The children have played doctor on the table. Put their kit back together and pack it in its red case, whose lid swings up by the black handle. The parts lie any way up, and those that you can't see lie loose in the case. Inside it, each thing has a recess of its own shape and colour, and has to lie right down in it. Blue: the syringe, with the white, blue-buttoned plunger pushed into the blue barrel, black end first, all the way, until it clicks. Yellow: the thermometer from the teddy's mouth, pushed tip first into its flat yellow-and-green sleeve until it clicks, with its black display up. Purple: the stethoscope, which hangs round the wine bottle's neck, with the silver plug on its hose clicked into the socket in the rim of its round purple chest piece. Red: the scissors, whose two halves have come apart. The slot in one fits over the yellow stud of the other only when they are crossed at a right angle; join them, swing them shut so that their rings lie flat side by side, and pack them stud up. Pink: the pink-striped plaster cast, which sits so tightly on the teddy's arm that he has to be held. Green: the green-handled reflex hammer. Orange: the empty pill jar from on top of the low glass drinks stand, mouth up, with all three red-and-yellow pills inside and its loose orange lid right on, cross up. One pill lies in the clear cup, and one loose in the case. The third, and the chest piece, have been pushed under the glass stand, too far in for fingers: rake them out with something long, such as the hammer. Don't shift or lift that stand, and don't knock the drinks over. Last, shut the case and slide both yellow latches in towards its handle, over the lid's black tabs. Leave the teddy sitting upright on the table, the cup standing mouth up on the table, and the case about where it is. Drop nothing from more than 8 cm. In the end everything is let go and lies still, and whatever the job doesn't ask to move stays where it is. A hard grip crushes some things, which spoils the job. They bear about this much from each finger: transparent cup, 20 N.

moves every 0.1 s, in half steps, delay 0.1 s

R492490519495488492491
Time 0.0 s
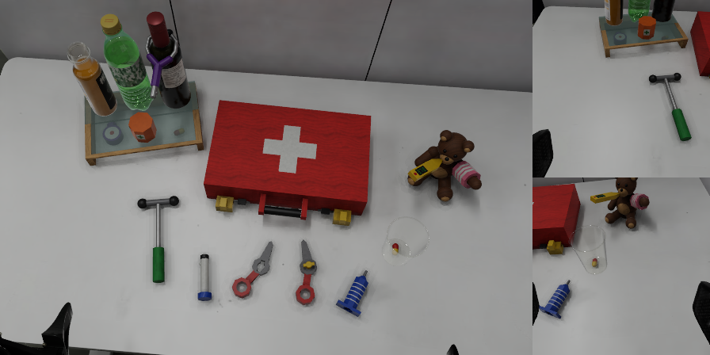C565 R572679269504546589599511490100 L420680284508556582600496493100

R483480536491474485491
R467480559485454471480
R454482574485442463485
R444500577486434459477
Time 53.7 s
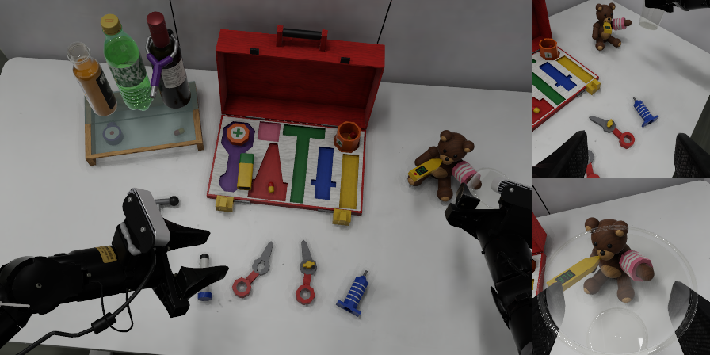C565 R585692330509551586597513482067 L483668299581551529546478414054

R478590474513442469500
R453604466509444487500
R441594463508456503500
R441582465509466511500
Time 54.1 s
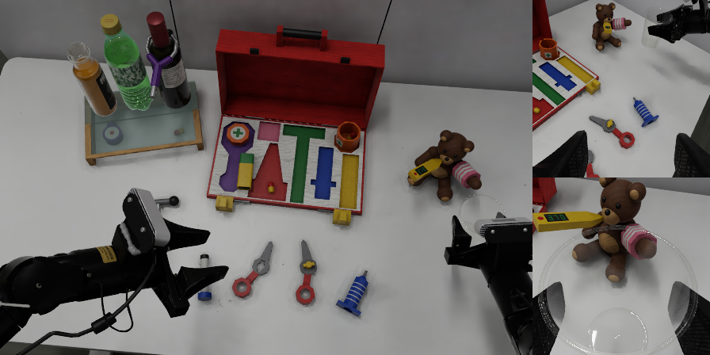C565 R584708325492547588599497510067 L483668299581551529546478414054

R458554478509480509500
R473534488508490505500
R486516497508496503500
R490508499506498503500
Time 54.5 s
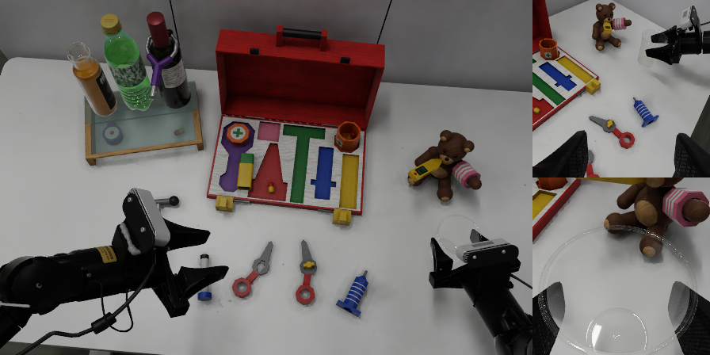C565 R579719322482546587598500521067 L483668299581551529546478414054

R490508497506498503500
R490512497504498504500
R490514495504498504500
R490514497504498504500
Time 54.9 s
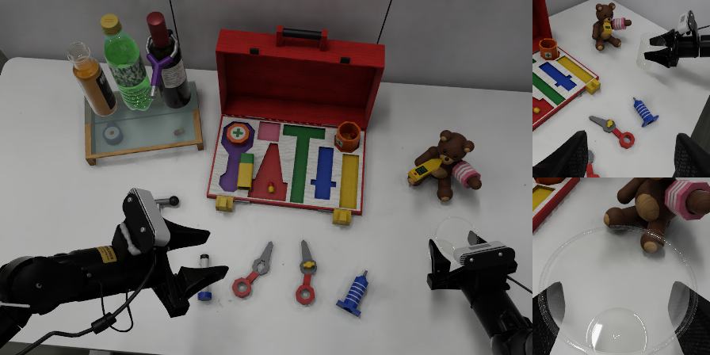C565 R579722322481545587598499521067 L483668299581551529546478414054

R490506497505498506500
R490500495505500506500
R491500493
R489500493
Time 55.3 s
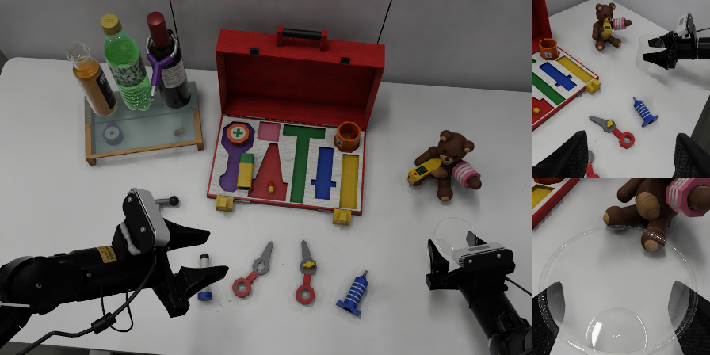C565 R579723323481543588598500521067 L483668299581551529546478414054

R489500493
R489500493
R492500495500498502521
R494498497500498502521
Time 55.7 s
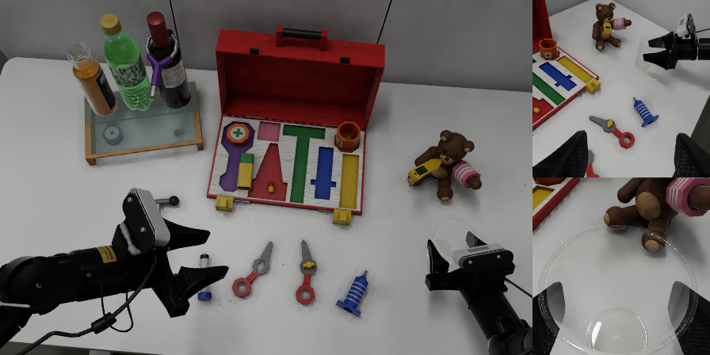C565 R579723322481543588598500521071 L483668299581551529546478414054

R496498498500498500512
hold
hold
hold
hold
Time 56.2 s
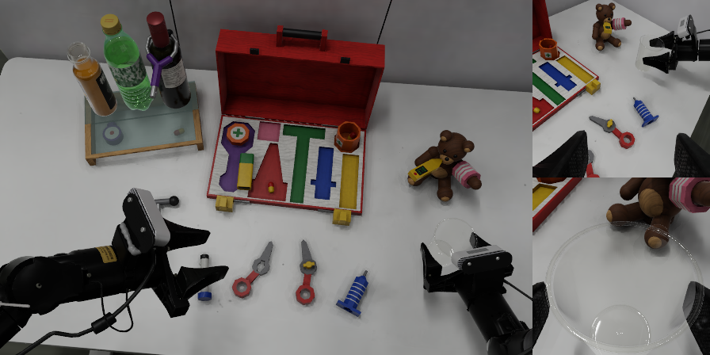C565 R578723322481543588598501521086 L483668299581551529546478414054

hold
hold
hold
R500492502
R500486502
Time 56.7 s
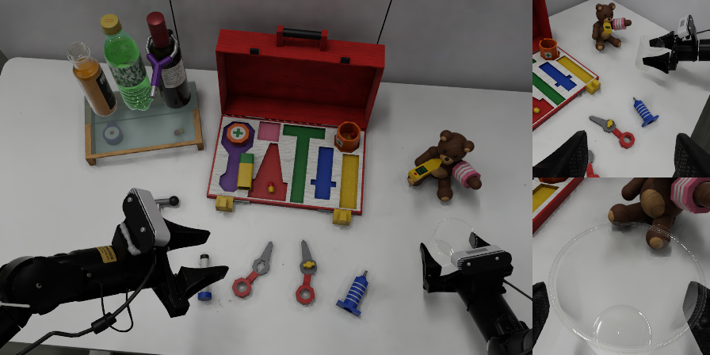C565 R578723322480543588598501522086 L483668299581551529546478414054

R498480500
R498478500
R498466500
R498456502
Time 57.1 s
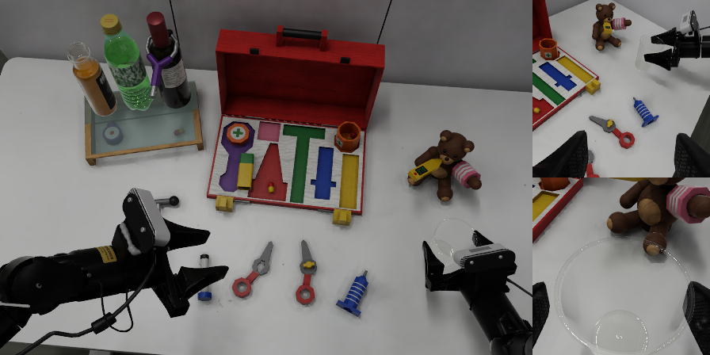C565 R578719322481543588598500521086 L483668299581551529546478414054

R512446517497504490495
R523442534494508478495
R517422539488520475495
R509402537480530478495
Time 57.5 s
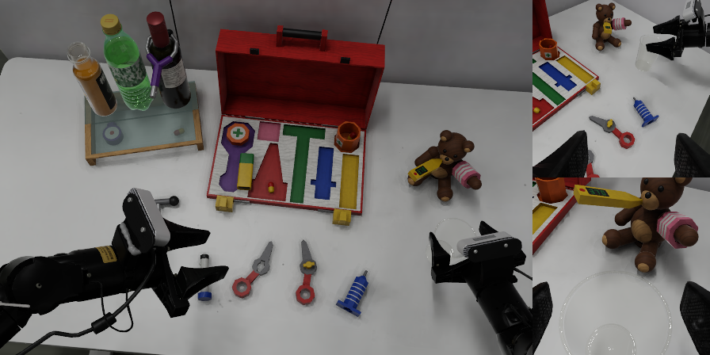C565 R579711324485546587598493520082 L483668299581551529546478414054

R464430523464534497495
R425470511451536514495
R397512511446530523495
R389528518448524521495
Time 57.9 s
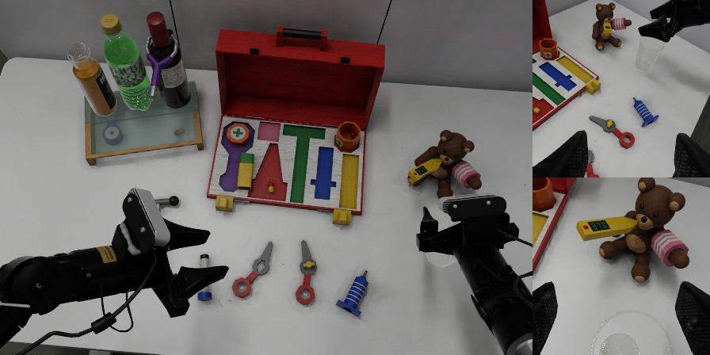C565 R571701328499563578599492508075 L483668299581551529546478414054

R386538530453516516495
R383540536457512512495
R381540542464512507495
R381538544468510505495
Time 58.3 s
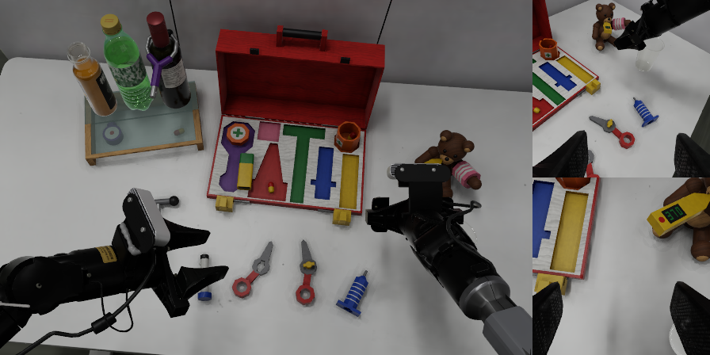C565 R553706334499580560600500501069 L483668299581551529546478414054

R381538544472510504495
R381536542476508502495
R379538537478508502495
R378540533480508502495
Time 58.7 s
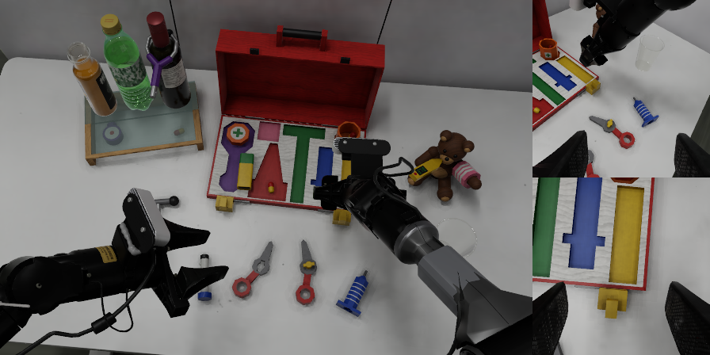C565 R533712342500588548600501497062 L483668299581551529546478414054

R378542529482506502495
R378544525482506502495
R391540515486506499495
R404538508488506499495
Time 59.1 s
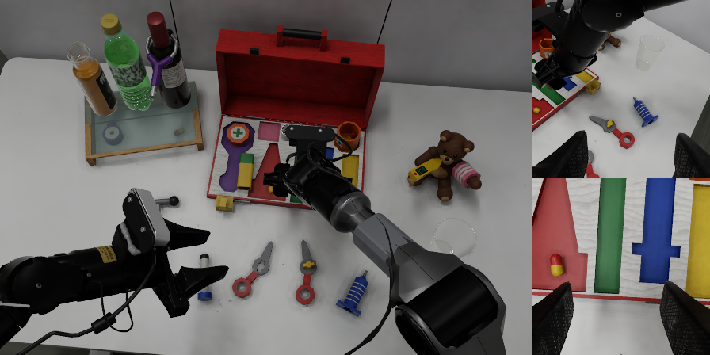C565 R514718348501592540600501494055 L483668299581551529546478414054

R428530502490504501495
R446522499492504501495
R468514497494502501495
R482508496496502500495
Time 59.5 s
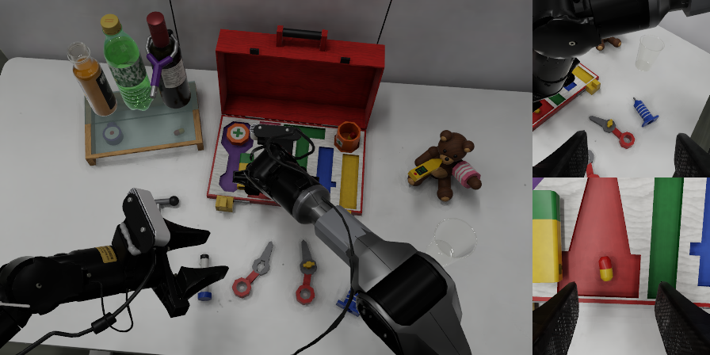C565 R503723349502593536600501493048 L483668299581551529546478414054

R490504495496502500495
R492502497498502500495
R492502497498502500495
R492502497498502500495
